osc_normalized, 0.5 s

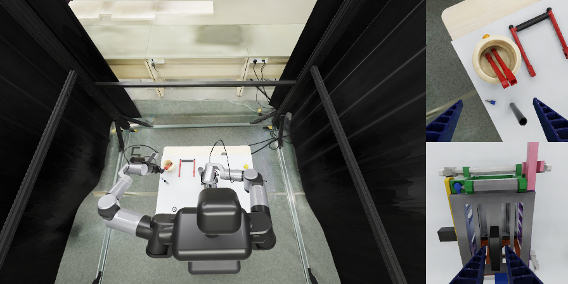R 292 6 112, 1 -1 -100, 0 -100 1, 25. L 410 387 195, 34 -24 -91, -41 -91 9, 89. Camera 40 -1 1440, 42 -1 -91, -2 -100 1

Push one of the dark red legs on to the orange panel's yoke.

[0.000, 0.000, 0.000, 0.000, 0.000, 0.000, 0.50, 0.015, 0.026, 0.001, 0.258, -0.154, -0.493, -0.72]
